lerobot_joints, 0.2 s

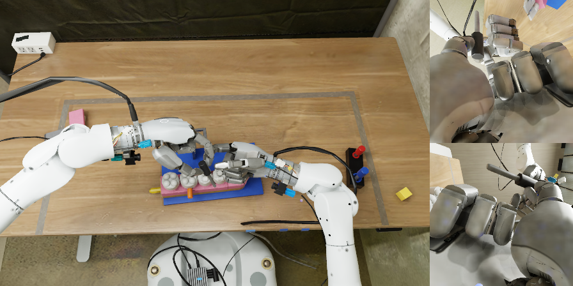R joints -62 -14 5 -115 26 -40 63, 399 -11 289, -47 79 38, -56 -61 57, 29, tips -64 -145 227, -60 -183 228, -31 -146 129, -10 -149 126, 9 -156 117. L joints 14 69 53 -118 -23 -17 -31, 387 7 298, -48 -51 -71, 76 -65 -5, 14, tips -47 153 215, -47 177 217, -20 149 122, 1 151 118, 20 157 110. Camera 107 0 1036, 42 -2 -91, -6 -100 0
{"right_j1.pos": -62.2, "right_j2.pos": -13.9, "right_j3.pos": 4.8, "right_j4.pos": -114.6, "right_j5.pos": 25.9, "right_j6.pos": -39.8, "right_j7.pos": 62.9, "right_grip.pos": 30, "right_thumb_x.pos": -63.7, "right_thumb_y.pos": -145.2, "right_thumb_z.pos": 227.0, "right_index_x.pos": -59.6, "right_index_y.pos": -182.6, "right_index_z.pos": 227.8, "right_middle_x.pos": -30.6, "right_middle_y.pos": -146.3, "right_middle_z.pos": 129.1, "right_ring_x.pos": -9.9, "right_ring_y.pos": -148.8, "right_ring_z.pos": 125.8, "right_little_x.pos": 9.3, "right_little_y.pos": -155.6, "right_little_z.pos": 117.4, "left_j1.pos": 13.7, "left_j2.pos": 68.6, "left_j3.pos": 52.6, "left_j4.pos": -117.7, "left_j5.pos": -22.5, "left_j6.pos": -16.6, "left_j7.pos": -30.9, "left_grip.pos": 15, "left_thumb_x.pos": -46.9, "left_thumb_y.pos": 152.9, "left_thumb_z.pos": 215.1, "left_index_x.pos": -47.4, "left_index_y.pos": 176.9, "left_index_z.pos": 217.4, "left_middle_x.pos": -19.9, "left_middle_y.pos": 149.5, "left_middle_z.pos": 121.6, "left_ring_x.pos": 0.9, "left_ring_y.pos": 151.3, "left_ring_z.pos": 118.0, "left_little_x.pos": 20.1, "left_little_y.pos": 157.2, "left_little_z.pos": 109.8}

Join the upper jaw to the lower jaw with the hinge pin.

{"right_j1.pos": -60.1, "right_j2.pos": -19.4, "right_j3.pos": 4.0, "right_j4.pos": -110.5, "right_j5.pos": 29.3, "right_j6.pos": -34.7, "right_j7.pos": 63.0, "right_grip.pos": 33, "right_thumb_x.pos": -63.3, "right_thumb_y.pos": -146.0, "right_thumb_z.pos": 226.7, "right_index_x.pos": -59.4, "right_index_y.pos": -182.0, "right_index_z.pos": 227.6, "right_middle_x.pos": -30.6, "right_middle_y.pos": -146.3, "right_middle_z.pos": 129.1, "right_ring_x.pos": -10.0, "right_ring_y.pos": -148.9, "right_ring_z.pos": 125.6, "right_little_x.pos": 9.3, "right_little_y.pos": -155.6, "right_little_z.pos": 117.4, "left_j1.pos": 13.7, "left_j2.pos": 68.6, "left_j3.pos": 52.6, "left_j4.pos": -117.7, "left_j5.pos": -22.5, "left_j6.pos": -16.6, "left_j7.pos": -30.9, "left_grip.pos": 0, "left_thumb_x.pos": -46.9, "left_thumb_y.pos": 152.9, "left_thumb_z.pos": 215.1, "left_index_x.pos": -47.4, "left_index_y.pos": 177.0, "left_index_z.pos": 217.4, "left_middle_x.pos": -19.9, "left_middle_y.pos": 149.5, "left_middle_z.pos": 121.6, "left_ring_x.pos": 0.9, "left_ring_y.pos": 151.3, "left_ring_z.pos": 118.0, "left_little_x.pos": 20.1, "left_little_y.pos": 157.3, "left_little_z.pos": 109.8}
